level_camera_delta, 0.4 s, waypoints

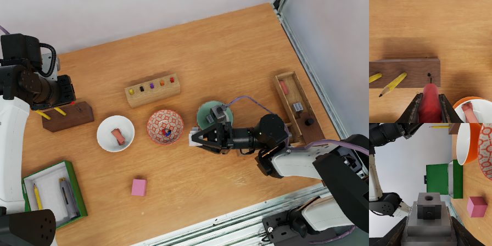R 31 611 150, -100 1 -3, 1 100 -2, 36. L -326 592 269, -10 94 33, 96 1 27, 16. Camera 759, 0 95 31, 100 0 0

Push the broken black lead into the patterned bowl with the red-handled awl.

R500500500500500500489 L495500505496497499484
